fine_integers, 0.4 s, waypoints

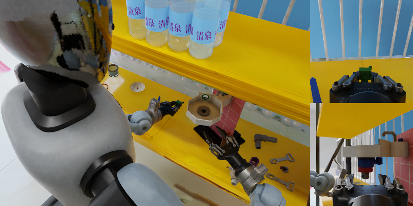R 457 -34 190, 14 99 10, 99 -14 0, 59. L 575 272 16, 93 17 -33, 19 -98 1, 26. Camera -61 -361 924, 42 56 -71, 80 -60 0
45724,-3379,19005,-12295,-10658,-13576,5875,57545,27218,1574,-24674,-2399,-17595,2624

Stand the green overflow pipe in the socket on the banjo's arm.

45788,-3438,19053,-12289,-10635,-13619,5950,57584,27082,3541,-24665,-2402,-17614,1601
